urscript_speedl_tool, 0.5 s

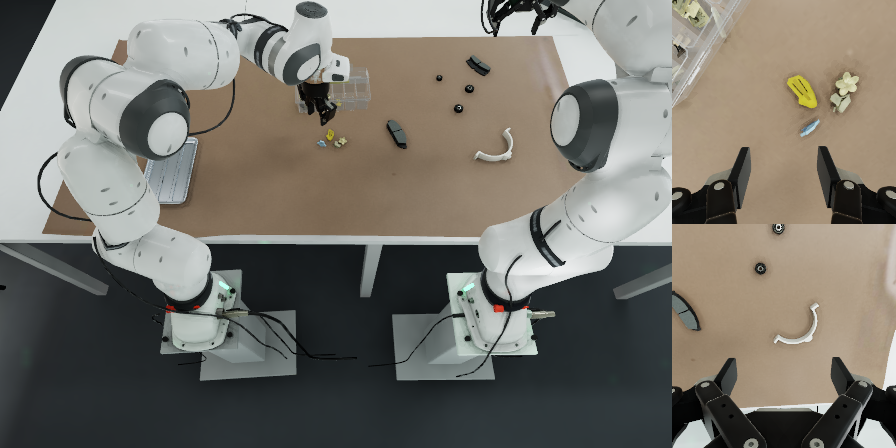R 418 650 819, 6 100 -6, 100 -6 -4, 87. L -71 890 781, -3 100 1, 67 3 -74, 54. Camera 987, -2 90 43, 100 2 0

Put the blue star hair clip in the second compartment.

speedl(in_tool([0.000, 0.000, 0.000, 0.00, 0.00, 0.00]), a=5) # right
rq_move(0) # right
speedl(in_tool([-0.015, 0.020, 0.050, -0.01, 0.00, -0.11]), a=5) # left
rq_move(99) # left
